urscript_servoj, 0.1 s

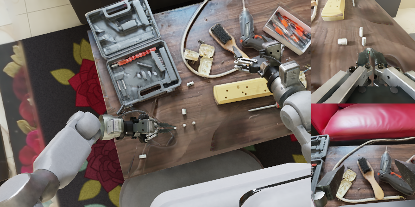R joints -90 69 25 115 19 -27 8, 419 -216 194, 80 11 -59, 14 -99 0, 88. L joints 38 -55 48 -56 -21 -41 45, 234 38 20, -15 -89 -42, -99 17 -1, 7. Camera 150 118 1274, 14 -3 -99, -22 -98 0
servoj([-1.5758, 1.2115, 0.4388, 2.0008, 0.3401, -0.4716, 0.1335]) # right
rq_move(0) # right
servoj([0.6701, -0.9528, 0.8412, -0.9853, -0.3647, -0.7087, 0.7797]) # left
rq_move(236) # left

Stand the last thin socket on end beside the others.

servoj([0.6825, -0.9757, 0.8111, -0.9487, -0.3521, -0.7212, 0.7994]) # left
rq_move(255) # left
